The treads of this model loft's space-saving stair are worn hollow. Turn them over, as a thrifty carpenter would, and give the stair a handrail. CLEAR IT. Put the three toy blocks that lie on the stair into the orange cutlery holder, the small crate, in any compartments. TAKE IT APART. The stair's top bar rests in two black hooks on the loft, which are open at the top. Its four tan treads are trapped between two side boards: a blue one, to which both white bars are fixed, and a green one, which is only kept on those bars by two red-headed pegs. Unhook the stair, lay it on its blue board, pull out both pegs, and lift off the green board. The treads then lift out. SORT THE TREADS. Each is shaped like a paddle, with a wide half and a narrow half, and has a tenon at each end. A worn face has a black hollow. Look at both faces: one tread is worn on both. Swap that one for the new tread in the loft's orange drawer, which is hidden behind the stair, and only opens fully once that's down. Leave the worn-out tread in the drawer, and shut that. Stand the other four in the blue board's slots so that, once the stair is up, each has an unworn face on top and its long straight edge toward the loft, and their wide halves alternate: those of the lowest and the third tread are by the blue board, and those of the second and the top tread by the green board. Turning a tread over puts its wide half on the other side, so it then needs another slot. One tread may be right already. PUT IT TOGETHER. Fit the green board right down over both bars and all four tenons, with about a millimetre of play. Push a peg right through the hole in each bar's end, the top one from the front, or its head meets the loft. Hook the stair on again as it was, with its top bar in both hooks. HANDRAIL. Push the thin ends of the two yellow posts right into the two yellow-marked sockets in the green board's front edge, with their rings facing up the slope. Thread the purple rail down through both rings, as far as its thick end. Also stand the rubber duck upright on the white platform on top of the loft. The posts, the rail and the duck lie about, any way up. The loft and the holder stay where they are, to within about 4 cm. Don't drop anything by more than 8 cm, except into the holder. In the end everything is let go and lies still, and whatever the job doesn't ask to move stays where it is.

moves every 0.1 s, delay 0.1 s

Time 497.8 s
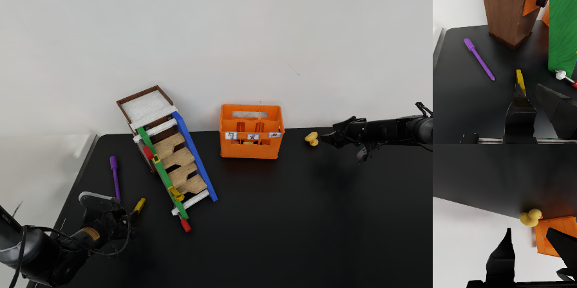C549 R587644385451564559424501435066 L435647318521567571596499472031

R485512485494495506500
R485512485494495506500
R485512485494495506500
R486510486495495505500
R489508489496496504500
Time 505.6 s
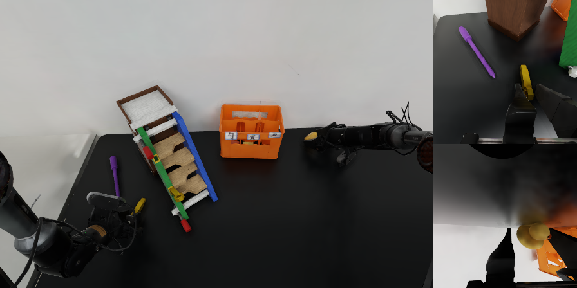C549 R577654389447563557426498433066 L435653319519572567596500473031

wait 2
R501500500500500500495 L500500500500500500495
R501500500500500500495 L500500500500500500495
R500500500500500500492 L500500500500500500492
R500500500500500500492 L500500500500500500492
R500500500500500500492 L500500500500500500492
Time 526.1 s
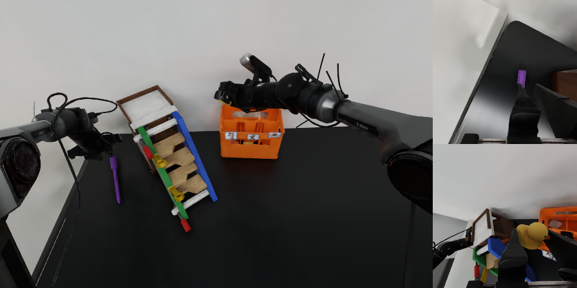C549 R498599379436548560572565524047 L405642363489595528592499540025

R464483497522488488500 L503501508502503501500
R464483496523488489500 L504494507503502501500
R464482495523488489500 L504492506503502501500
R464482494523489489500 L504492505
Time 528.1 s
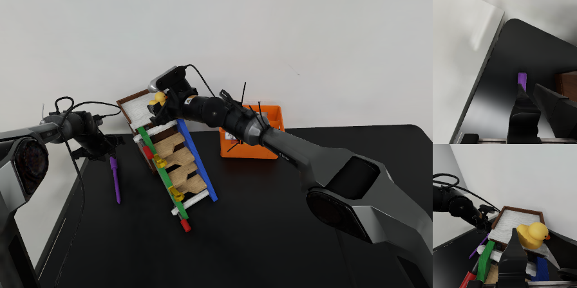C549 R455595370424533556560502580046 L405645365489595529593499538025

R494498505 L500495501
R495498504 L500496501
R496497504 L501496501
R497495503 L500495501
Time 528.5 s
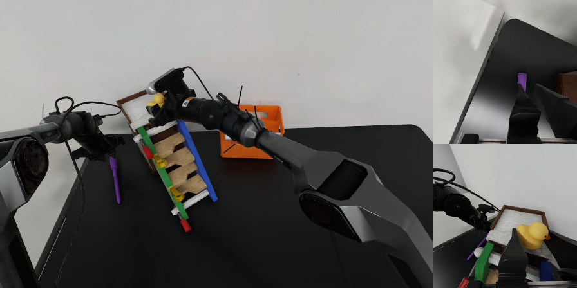C549 R454597371424533556560501580046 L405645365489595529593499538025

R498494502 L500496501
R498493502 L500496501
R498493502 L501496501
R498492502 L501496501
R498492502 L500496501
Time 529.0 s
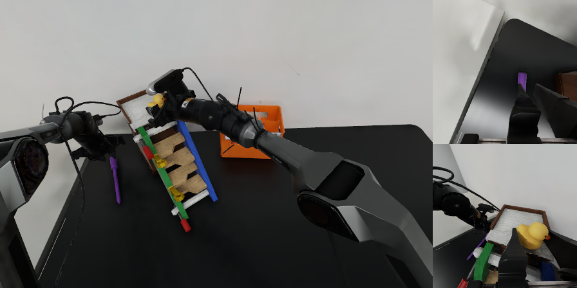C549 R454598371424533556560501580046 L405645365489595529593499538025

R498493502 L500496501
R499493501 L501496501
R499493501 L500496501
R499493502 L500496501
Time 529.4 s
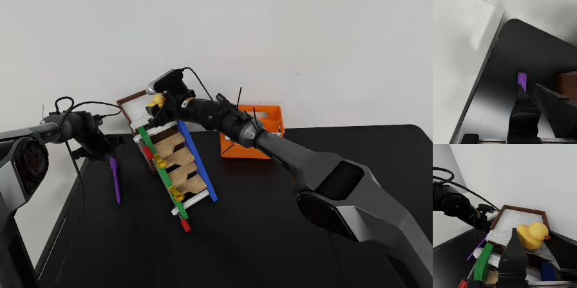C549 R454597372424533556560501580046 L405645365489595529593499538025

R499493502 L500495501
R499493502 L501496501
R499493502 L500496501
R498493502 L500498502500500500514
R497494502 L500500502500500500514
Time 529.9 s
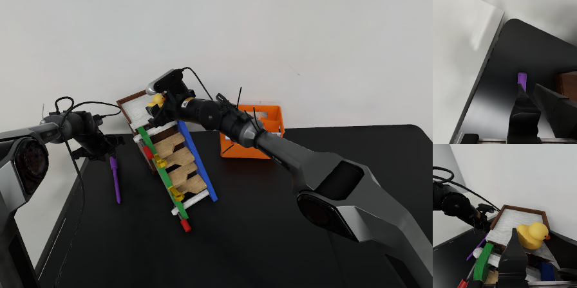C549 R454597372424533556560501580046 L405645365489595529593499538028

R497497502 L500505504500500500507
R496499502 L500512504
R496502502 L500516504
R497502502 L500517505
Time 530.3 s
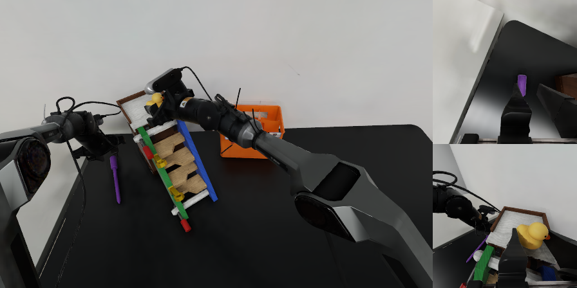C549 R453597372424532557560501580046 L405647366489595529593499538038

R498501501 L500512504500501501500
R499501501 L500509504
R499500500 L500508504
R500500500 L500508504
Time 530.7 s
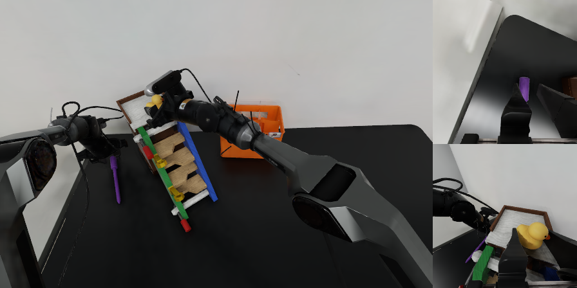C549 R452598372424532557560501580046 L405651367488595529593500536038

L500508503
R500501501 L500509503
R500498501 L500506502
R500497501 L500505502
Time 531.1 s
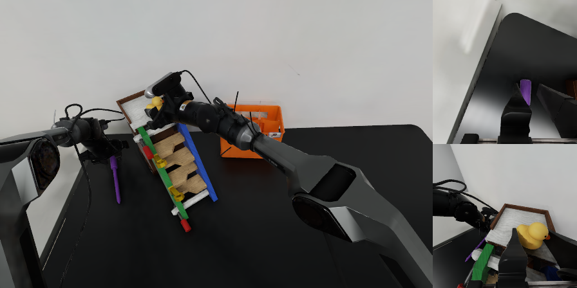C549 R452599372424533556559500580046 L405653368488595529593500536038

R500497502 L500504502
R500497501 L500503502
R500497501
R500497501
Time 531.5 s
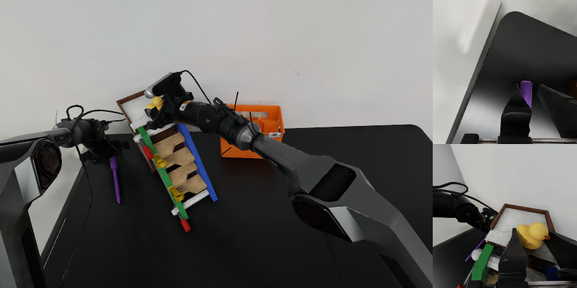C549 R452599372424532556559500580046 L405654369488595529593500536038

R500497501
R500497501
R500497501
R500497501
R500497501
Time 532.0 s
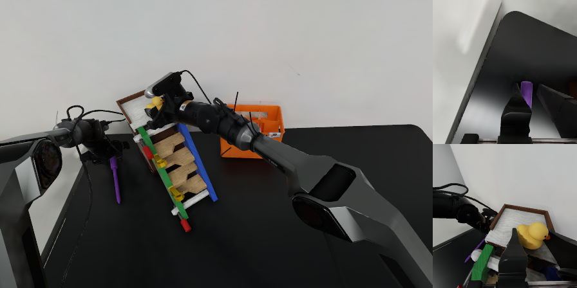C549 R452599372424532556560500580046 L405655369488595529593500536038

R500497501
R500497501
R500497501
R500497501
R500497501
R500498501
R500498501
R500499501 L500501500
L500502500
R500500501 L500503499
L500502499
L499502499
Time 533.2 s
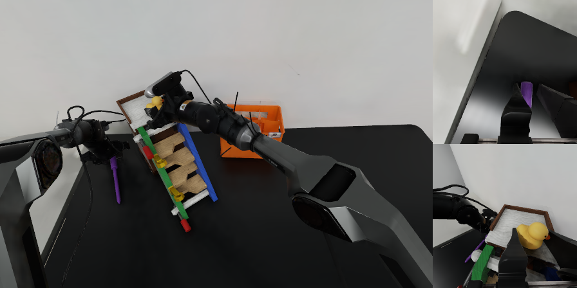C549 R452599372424531557560500580046 L405655369488595530593500536038

L500502498
L500502498
L500502498
L500502498
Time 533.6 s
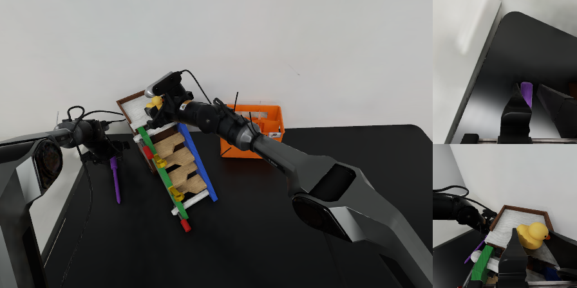C549 R452599372424531557560500580046 L405655369488595530593500536038

L500502498
L500501498
L500501498
L500501498
L500501498
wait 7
R500500500500500500514 L500500500500500500492
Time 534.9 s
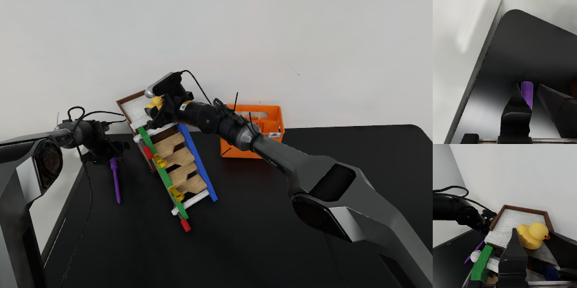C549 R452599372424531557560500580046 L405655369488595529593500536038

R500500500500500500514 L500500500500500500492
R500500500500500500508 L500500500500500500485
L500500500500500500485
L500500500500500500485
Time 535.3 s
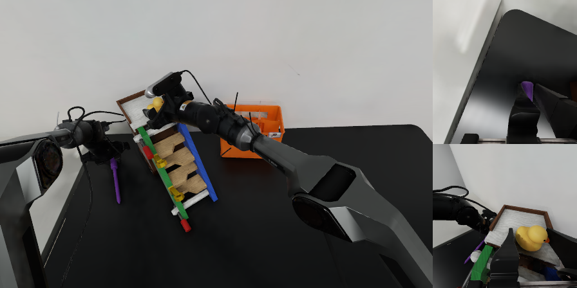C549 R452599372424531557560500580059 L405655369488595529593500536022

L500500500500500500488
L500500500500500500492
L499500500500500500492
R502500499 L500497500500500500492
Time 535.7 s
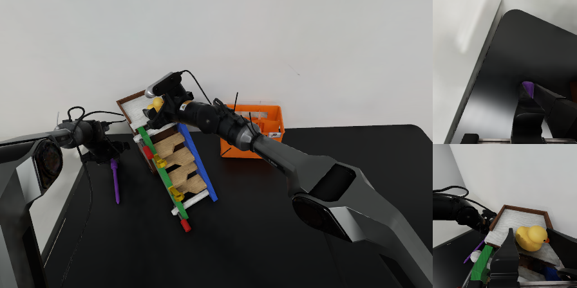C549 R452599372424531557560500580059 L405655369488595529593500536018

R503499498 L500494500
R507494494 L500484500
R512486492 L500474500
R516478489501500500500 L501461499502500499490
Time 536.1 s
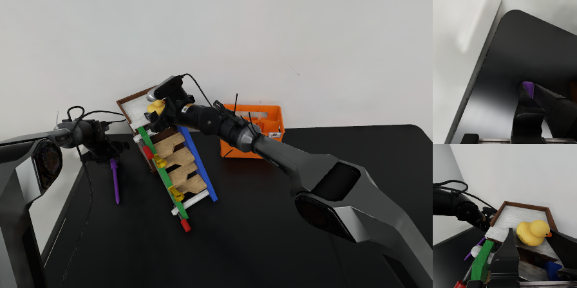C549 R453601371424533556560501580059 L405654368488595529593500536018

R519475488 L502452500504500499490
R517477490 L503456500505501498490
R521481493500500500500 L505458496506501497490
R526485496497499499500 L506459492507501497490
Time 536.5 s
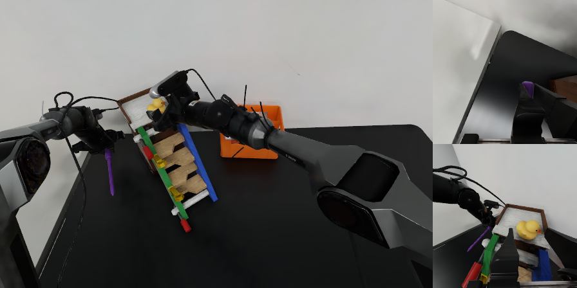C549 R457595366423532556559501581059 L405641369489593534593499536018

R531487497496498498500 L505456491509501497490
R524490498497498498500 L503467495508501497490
R526496497495497497500 L502465496510501498490
R530502496492497496500 L503462493511500498490
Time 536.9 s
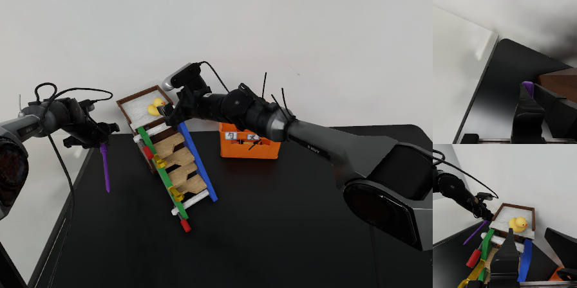C549 R465591365424535555559502581059 L407630366492591540594493534018

R536506495490496494500 L505456491512500498490
R530504497492497495500 L503463495510500498490
R529509496492497496500 L503463493511500498490
R529514492490496496500 L503462489512500499490
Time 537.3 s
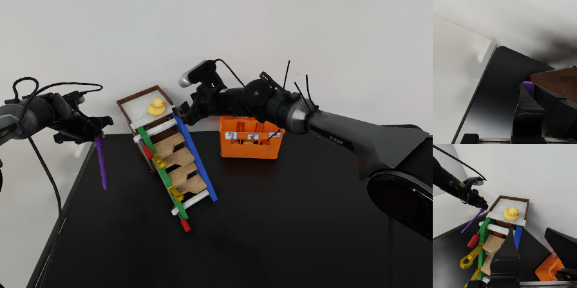C549 R475593365425543549557506582059 L409618363493587550594488533018

R532520490488495496500 L503457485514500499490
R525514492491496497500 L502465491511500499490
R525514490491496499500 L502465489512500500490
R525516486489496501500 L502464485513499500490
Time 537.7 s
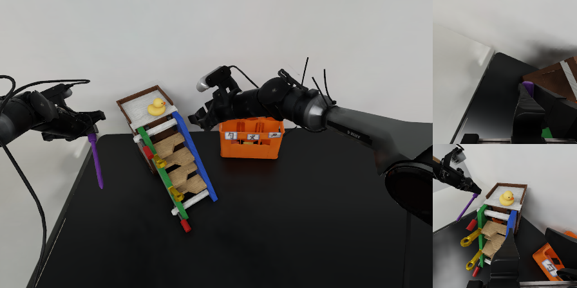C549 R484599362425551542555513582059 L410608359495580559593483532018

R528520483487495502500 L503459480514499500490
R522515487490496501500 L501466487512499500490
R521512486491496503500 L502466485512498500490
R522510484491496504500 L502466481513498501490
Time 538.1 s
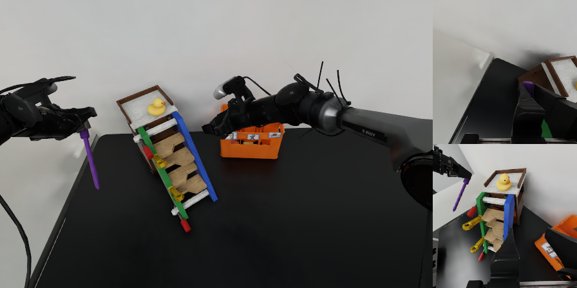C549 R492605359424555535553522582059 L412597353494573568593479530018

R525510481489496505500 L502462476515498501490
R519506485492496504500 L501469483512498501490
R515503487494497504500 L505467487514499501490
R512501487495497505500 L510464488516500502490
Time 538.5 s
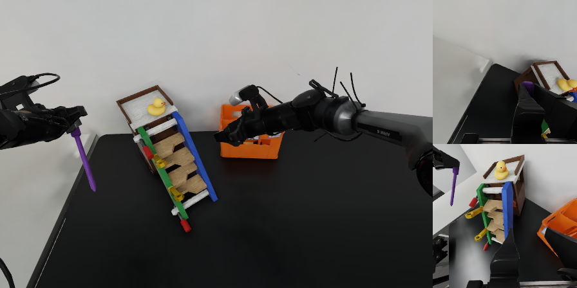C549 R499609355422556528551532580059 L413588347492563577593476528018

R509499490496497504500 L508470492514500502490
R505497493497497503500 L513469504514502502490
R502495496498498502500 L520470515515504502490
R501495496 L520475516513504501490
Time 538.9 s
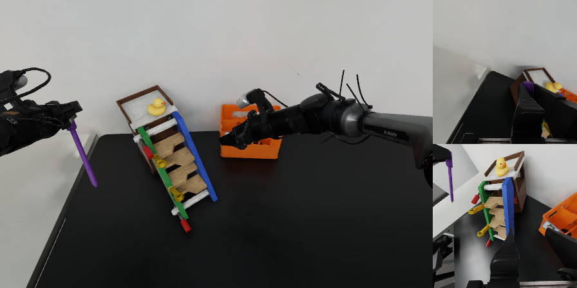C549 R501610353420555525550535579059 L416580345492552585594474524018

R501495497 L521472518514503501490
R501495497 L523471520514502502490
R501495497 L522472520513501502490
R501495497 L524470520514500502490
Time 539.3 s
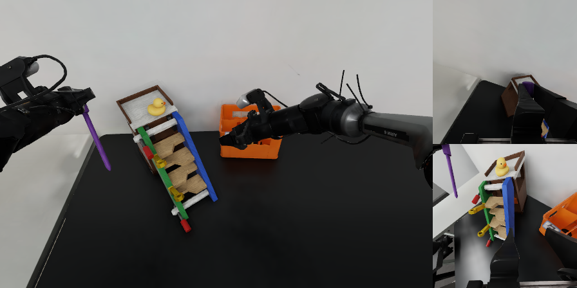C549 R501610353420555525550536579059 L424572351495539592595473516018

R501495497 L526468520515500502490
R501496498 L525469518514500501490
R501497499 L527470516514498500490
L529471515513496500490
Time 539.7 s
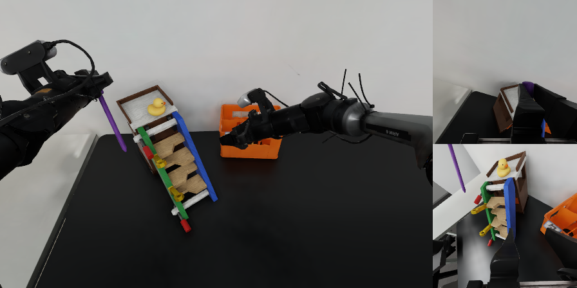C549 R501610352419554524548537579059 L433565356496526596596474511018

L520478511509496500490
L515488506504494501490
L513496503500493501490
L513506499496492502490
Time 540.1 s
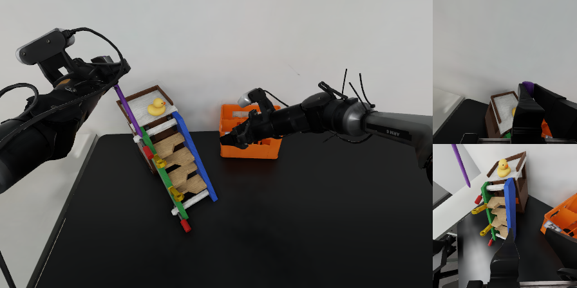C549 R501609352419554523548538579059 L441560359492518598595473512018

L512512497493493502490
L508511497493495502490
L506509497495497501490
L505507497497498501490
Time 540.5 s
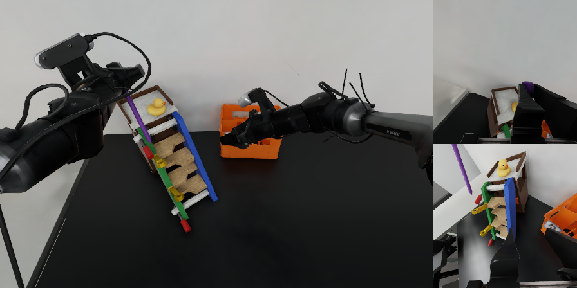C549 R501609352419554523548538579059 L444564358485524596595476521018

L505507497
L504507498
L504509497
L504508497
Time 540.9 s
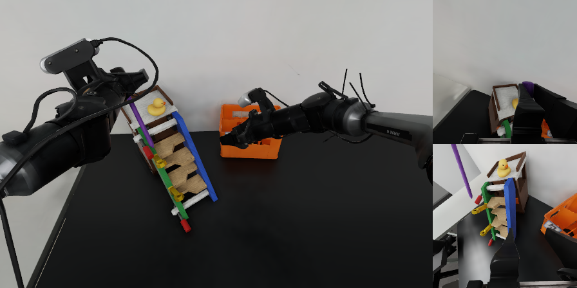C549 R501609352419554523548538579059 L445566357483526595595477523018

L504507497
L503505498
L503503498
L503501499
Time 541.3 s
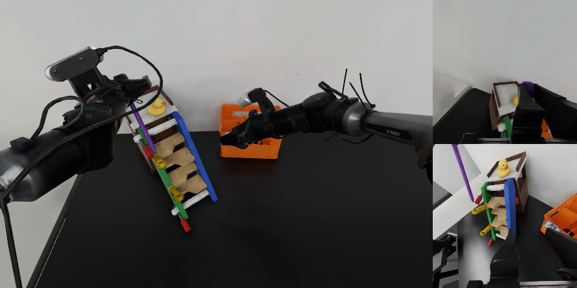C549 R501609352419554523548538579059 L446569356483526595595477523019

L502499500
L501498500
L501498500
L501498501
L501498501
L501498500
L501498500
L501498500
L501498500
L501498501
L501498501
L501498500
hold
L501499500
L502501498
L502502497500499499490
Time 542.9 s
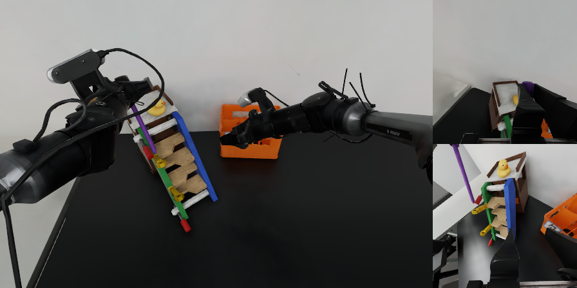C549 R501609352419554523548538579059 L447569355483526595595477523019

L503503496
L503503496
L502503496501499498490
L502502496
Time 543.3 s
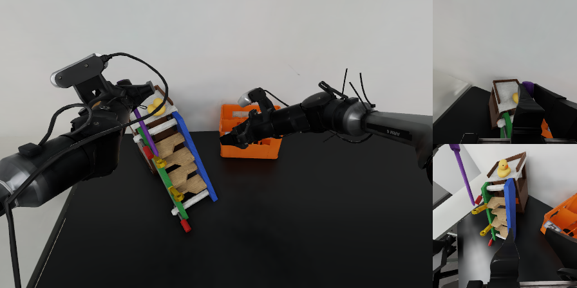C549 R501609352419554523548538579059 L447571354483527595594477524019

L501500497
L501498498
L501497499
L500496499
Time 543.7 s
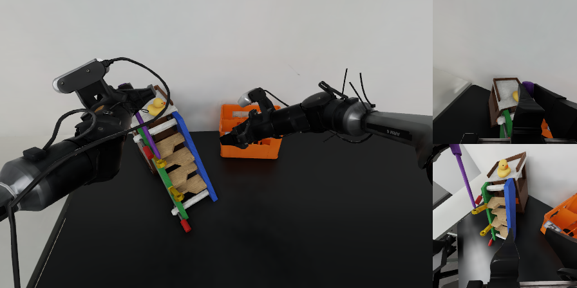C549 R501609352419554523548538579059 L448572353482527595594476524019

L500496499
L500496499
L500497500
L500497500
L500497500
L500497500
L500497500
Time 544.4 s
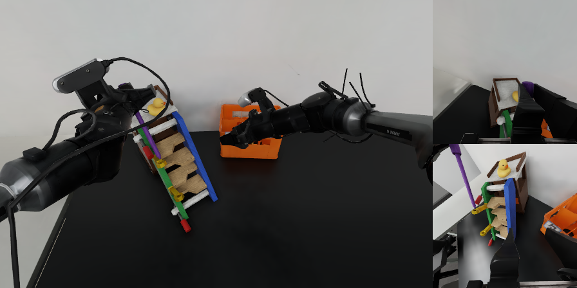C549 R501609352419554523548538579059 L448572353482526595594476524019

L500497499
L500497499
L500497500
L500497500
L500497500
L500497500
L500497499
L501498499
L501500498
L502501497
L502503496
L502503496
L502504496
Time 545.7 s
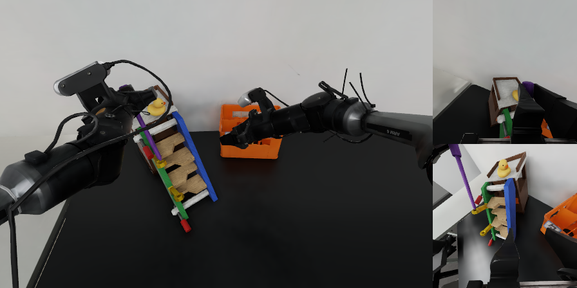C549 R501609352419554523548538579059 L448573352482526595594476524019

L503504496
L503505496
L503505496
L503506496
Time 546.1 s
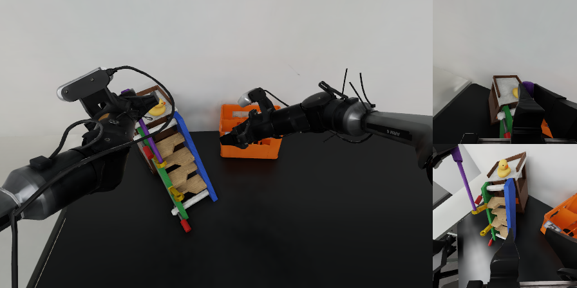C549 R501609352419554523548538579059 L449575351482526595594476524019

L504507495
L505510494
L507513493
L508516492
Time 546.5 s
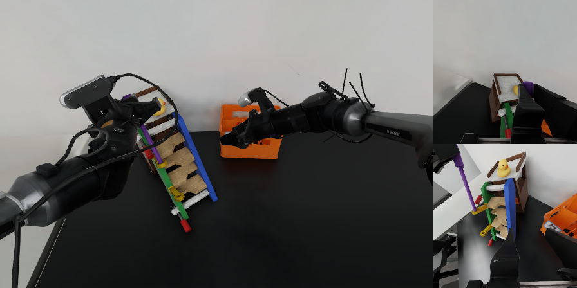C549 R501609352419554523548538579059 L450577350482525595594476524019

L509517491
L509519491
L509520491
L510520492
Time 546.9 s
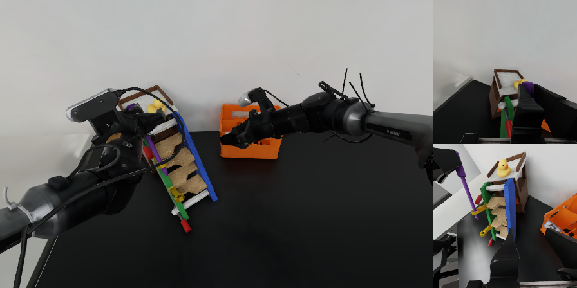C549 R501609352419554523548538579059 L451581346482525595594476524019

L509518493
L507514495
L506512496
L506511496
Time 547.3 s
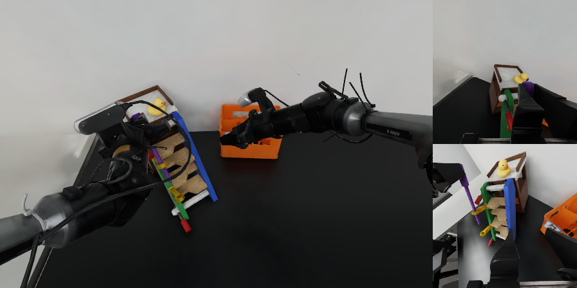C549 R501609352419554523548538579059 L453586344482525595594476524019

L506511496
L506512496
L506512496
L505510497
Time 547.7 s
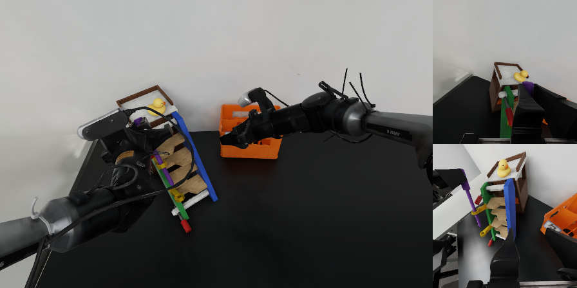C549 R501609352419554523548538579059 L454588343482525595594476525019

L504508498
L504507499
L503506499
L503505499
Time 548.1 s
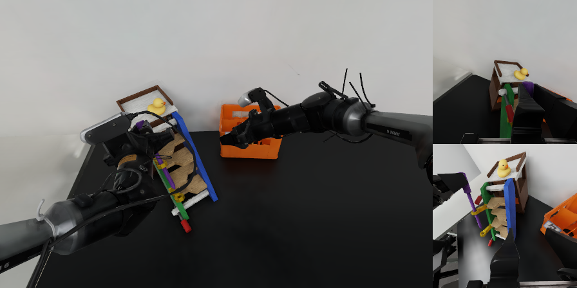C549 R501609352419554523548538579059 L455589342482525595594475524019

L502504500
L502504500
L502504500
L502504500
L502504500
L502503500
L501502500
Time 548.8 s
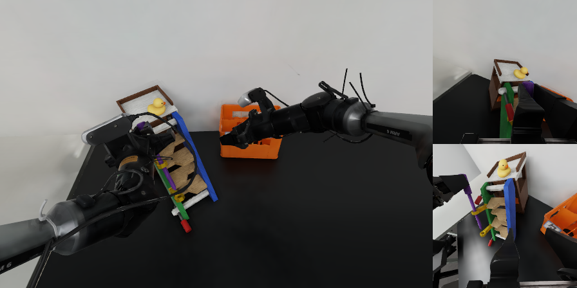C549 R501609352419554523548538579059 L455590342482525595594476524019

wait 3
L501502500
L502502499
L503504498
L503505497
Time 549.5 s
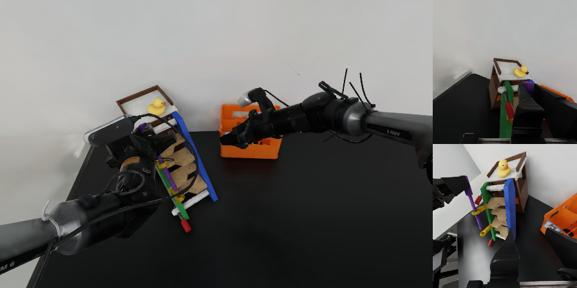C549 R501609352419554523548538579059 L456591342482526595594476524019

L503506496
L503506496
L503506496
L502506496
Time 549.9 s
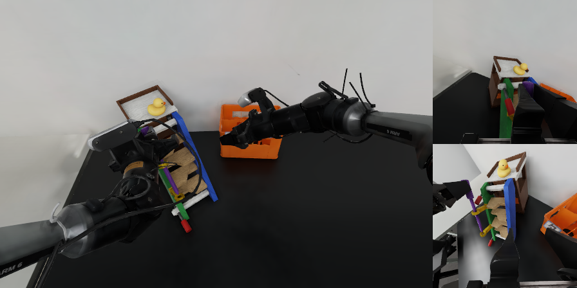C549 R501609352419554523548538579059 L457593341482526595594476524019

L502506497
L503506497
L503506497
L502505496
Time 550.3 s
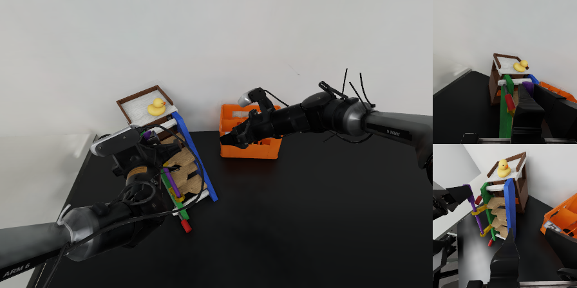C549 R501609352419554523548538579059 L458595340482526595594476524019

L502505496
L502506496
L503507496
L503507496
